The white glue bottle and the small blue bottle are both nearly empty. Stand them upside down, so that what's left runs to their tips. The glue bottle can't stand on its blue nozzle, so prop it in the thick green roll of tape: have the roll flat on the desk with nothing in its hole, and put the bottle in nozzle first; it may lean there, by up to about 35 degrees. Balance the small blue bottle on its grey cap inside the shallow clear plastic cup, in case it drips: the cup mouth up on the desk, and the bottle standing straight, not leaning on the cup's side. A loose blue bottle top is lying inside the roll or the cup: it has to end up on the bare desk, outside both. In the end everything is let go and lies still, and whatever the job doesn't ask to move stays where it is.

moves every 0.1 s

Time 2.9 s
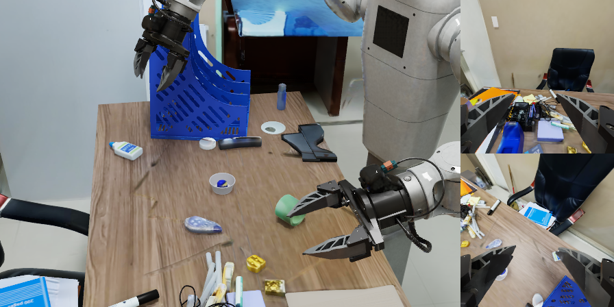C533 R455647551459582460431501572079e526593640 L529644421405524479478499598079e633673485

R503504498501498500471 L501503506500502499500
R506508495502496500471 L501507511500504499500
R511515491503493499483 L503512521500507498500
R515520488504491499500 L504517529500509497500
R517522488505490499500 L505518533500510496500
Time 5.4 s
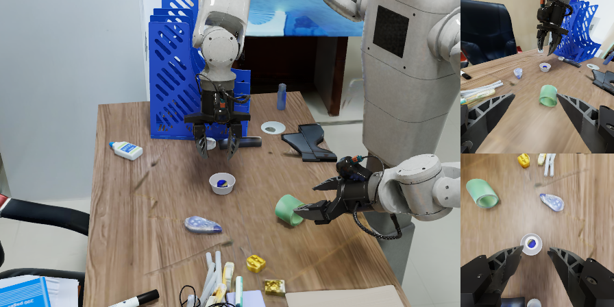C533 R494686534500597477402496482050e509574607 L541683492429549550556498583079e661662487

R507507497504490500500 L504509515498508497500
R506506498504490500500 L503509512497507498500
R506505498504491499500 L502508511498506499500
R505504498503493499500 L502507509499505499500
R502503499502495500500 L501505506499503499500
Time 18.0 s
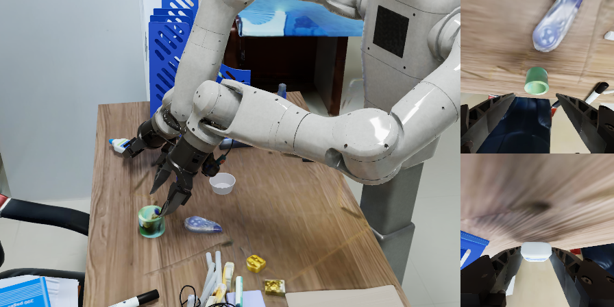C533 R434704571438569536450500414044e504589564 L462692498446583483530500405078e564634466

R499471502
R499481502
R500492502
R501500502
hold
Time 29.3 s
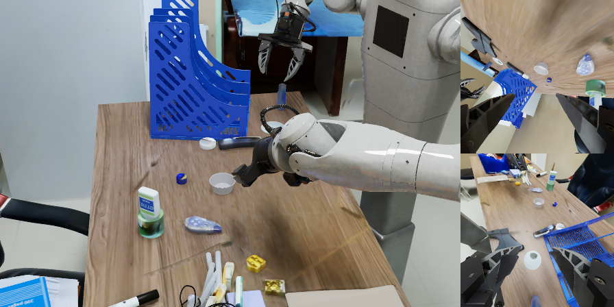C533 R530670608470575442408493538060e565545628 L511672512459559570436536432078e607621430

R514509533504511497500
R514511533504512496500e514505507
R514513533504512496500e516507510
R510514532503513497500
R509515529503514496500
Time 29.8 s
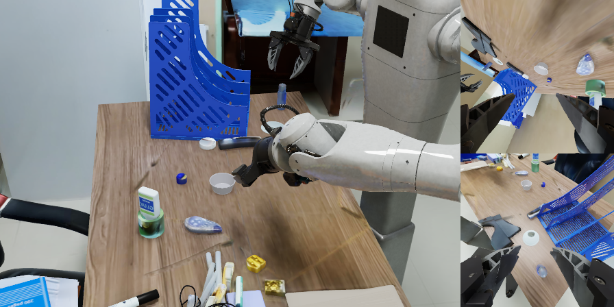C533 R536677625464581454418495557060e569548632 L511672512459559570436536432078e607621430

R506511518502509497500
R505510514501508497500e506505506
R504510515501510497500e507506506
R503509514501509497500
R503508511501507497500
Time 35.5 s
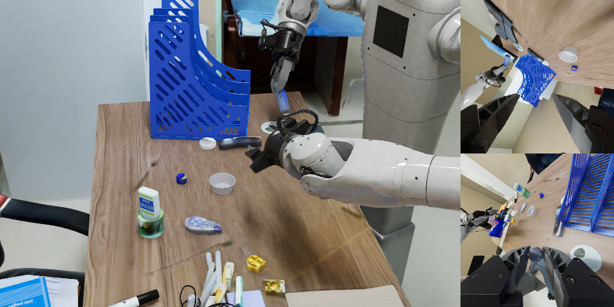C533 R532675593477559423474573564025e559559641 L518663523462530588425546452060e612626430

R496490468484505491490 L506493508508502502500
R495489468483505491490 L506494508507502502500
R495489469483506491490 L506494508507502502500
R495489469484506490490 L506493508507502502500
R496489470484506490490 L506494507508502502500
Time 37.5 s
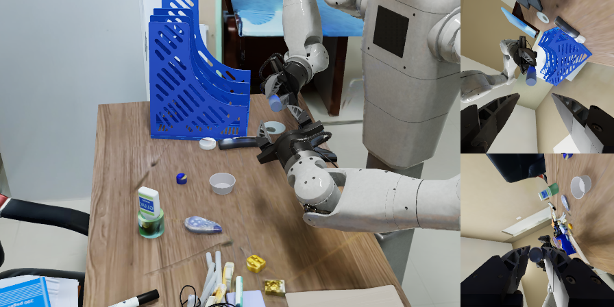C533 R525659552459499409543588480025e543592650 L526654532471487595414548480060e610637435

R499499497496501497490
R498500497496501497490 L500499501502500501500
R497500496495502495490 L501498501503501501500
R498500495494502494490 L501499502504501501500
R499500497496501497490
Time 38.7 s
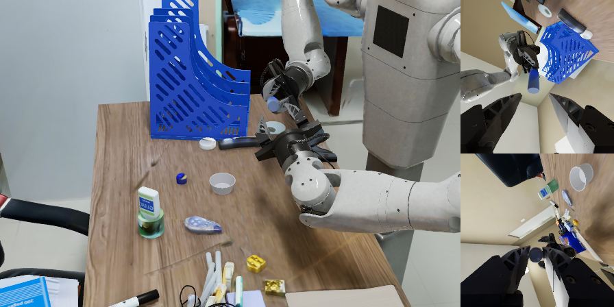C533 R524659550456494410550581470025e540597649 L525654536472481594413547483051e608640437

L502502513
L500502512
L500501512
L501501509
L501501507
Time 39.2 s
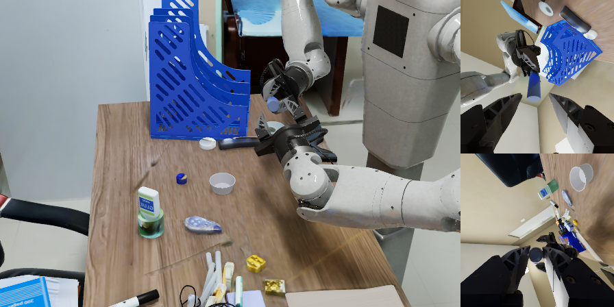C533 R524659550456494410550581470025e540597649 L525654541472481594413547483051e606641439

L501501507
L500501508
L500501506
L501501505
L500502504
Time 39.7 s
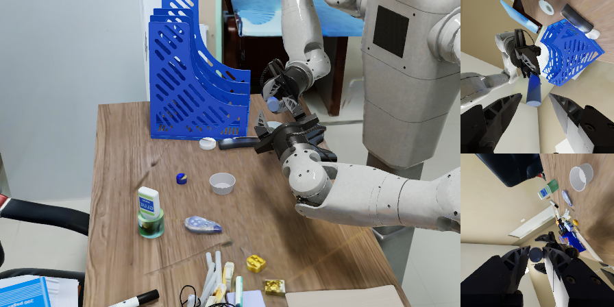C533 R524659550456494410550581470025e540597649 L524655544472481594413547483051e605642440

L501502503500501499466
L501501501500501499466
L501501500500500499479
L500501500500500500492
L500501500500500500492
L500502500500500500492
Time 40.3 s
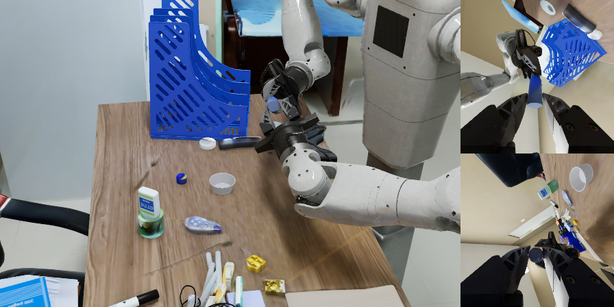C533 R524659550456494410550581470025e540597649 L525655544473480594413547485026e605643440

hold
hold
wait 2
R501499500500500500540
R501499501500500500540
R501500504500500500529 L496500495497500500490
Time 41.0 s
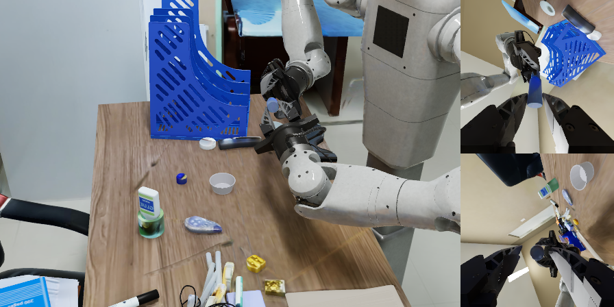C533 R524658550457493410550581470059e540597649 L525655544473481594413547484026e604642440

R502500508500501500509 L493500490495500500490
R504501513 L483505488489499502490
R506501516 L476511489483500503490
R506502517 L474512492481501503490
R505502516 L475512495482501502490
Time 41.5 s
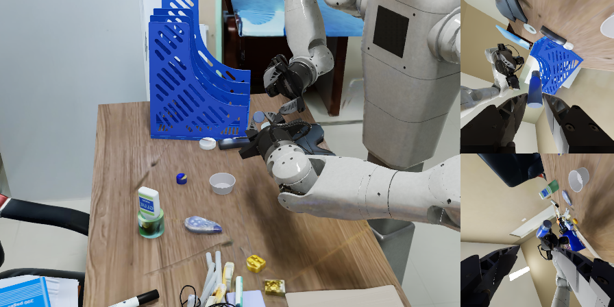C533 R527657556456493410550581469064e541594650 L516661539473505596413541474026e599636438

R504502513 L478514497482501502490
R503501510 L479514497481501502490
R501501506 L480514498481501502490
R500501503 L480513498481501503490
R500501502 L482513498481501502490
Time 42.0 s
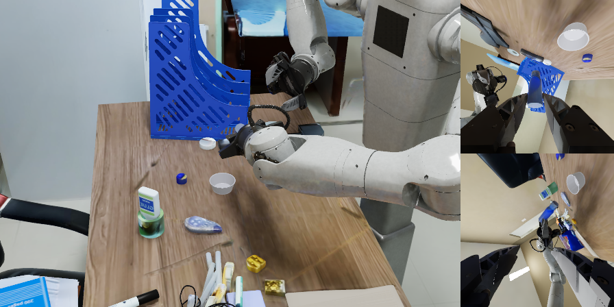C533 R528657559456493410550581470064e542593650 L506670538474536590412529463026e589629439

R499501502 L483513498481501502490
R499501502 L485512499482502502490
L486512499482502502490
L487512498481502502490
L489511499482502502490
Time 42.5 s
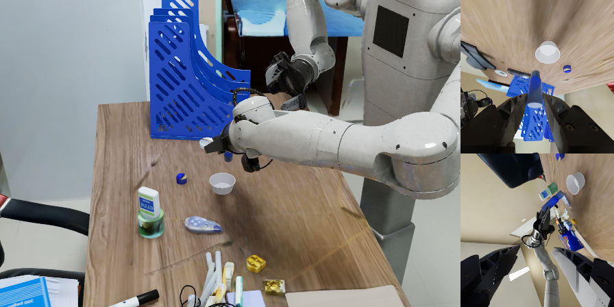C533 R528658559456493410550581470064e542592650 L499678537476564573410514458026e578621443

L493505500489501502490
L495505499491501501490
L496508498490501501490
Re506499502 L496507500490501501490
Re506499502 L497506499492500501490
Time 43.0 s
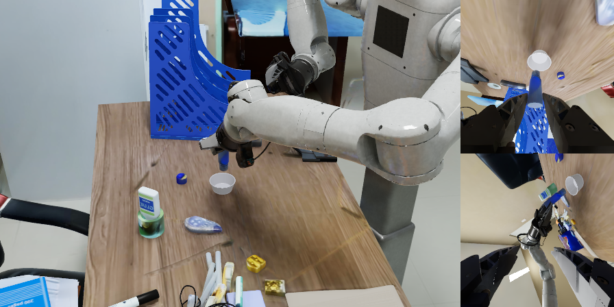C533 R528658559456494411550581470064e543592650 L497682536476575561409505458026e573617446

L497504500493500501490
L499504500494501501490
L499504500494501501490
L498505499494500500490
L498502500496501500490
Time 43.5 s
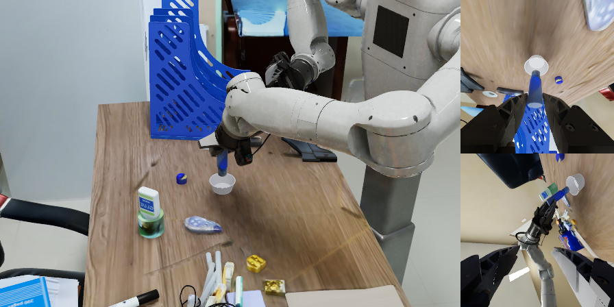C533 R528658559456494411550581470064e543592650 L496685536476581553409501458026e570616449

hold
hold
hold
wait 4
L501509501
L501518501
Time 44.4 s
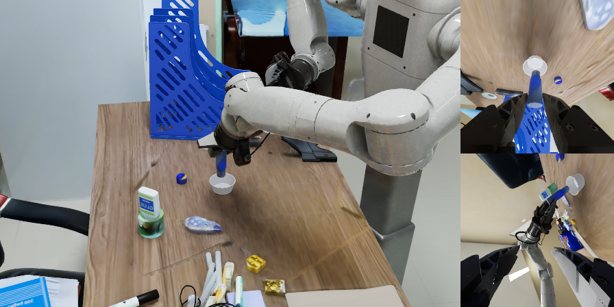C533 R528658559456494411550581470064e543592650 L496686536476582553409500459026e569616450

L502522500
L501519500
L500515500
L500512500
L500508500
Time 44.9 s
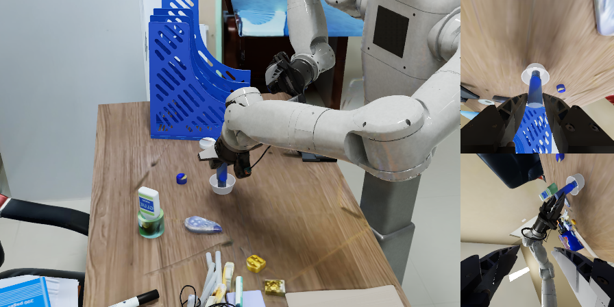C533 R528658559456494411550581470064e543592650 L496694536477582552409500459026e569619451

L500505500
L500502500500499500525
L500501500500499500525
L501501500500500500518
hold
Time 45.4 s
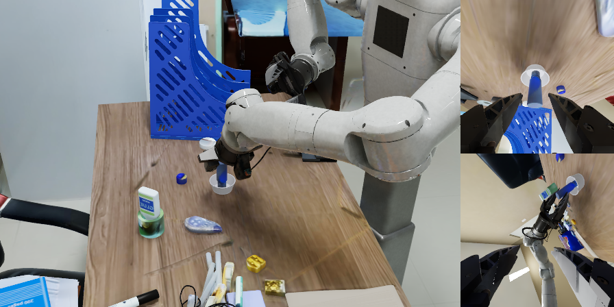C533 R528658559456494411550581470064e543592650 L496694536476582552409500459049e569619451

hold
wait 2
L502491497
L503481493
L503466487
L505457485
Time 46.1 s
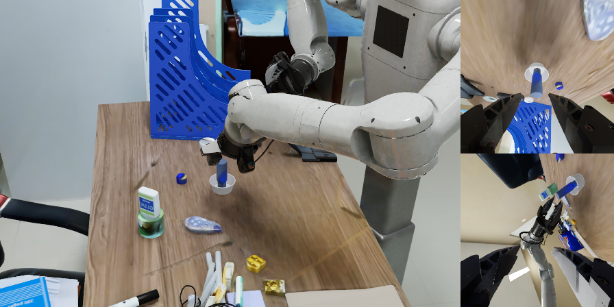C533 R528658559456494411550581470064e543592650 L498686533477582552409501459050e571615447

L504459486
L503465489e508474488
L502481493e504482494
L500493496
hold
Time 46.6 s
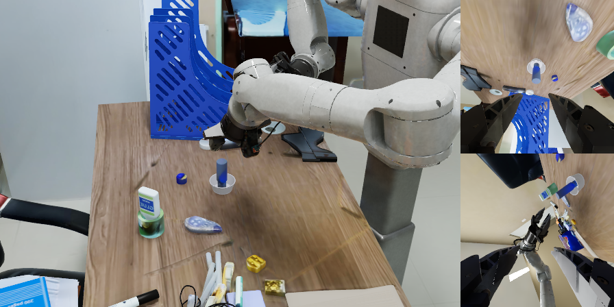C533 R528658559456494411550581470064e543592650 L500675529476582552409500459050e574607443

hold
hold
hold
hold
hold
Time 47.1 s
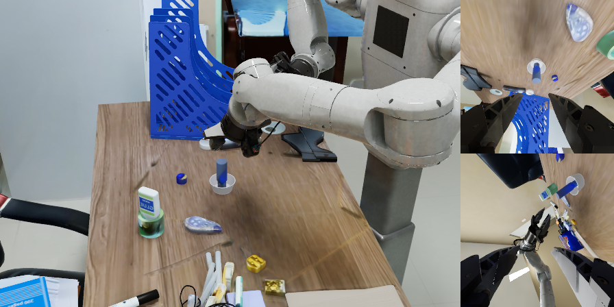C533 R528658559456494411550581470064e543592650 L500675529476582552409500459050e574607443

hold
hold
hold
hold
hold
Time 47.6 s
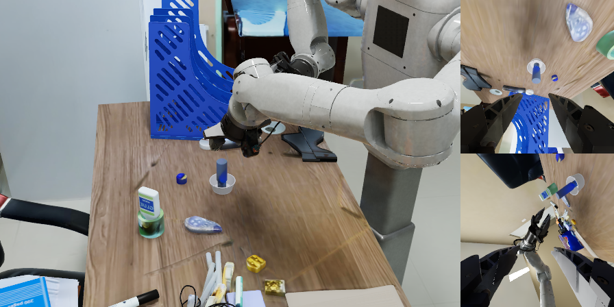C533 R528658559456494411550581470064e543592650 L500675529476582552409500459050e574607443

hold
hold
hold
hold
hold
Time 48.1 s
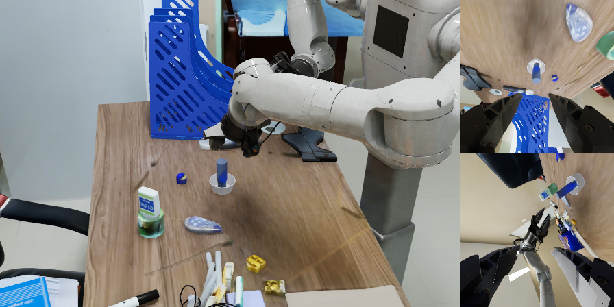C533 R528658559456494411550581470064e543592650 L500675529476582552409500459050e574607443

done
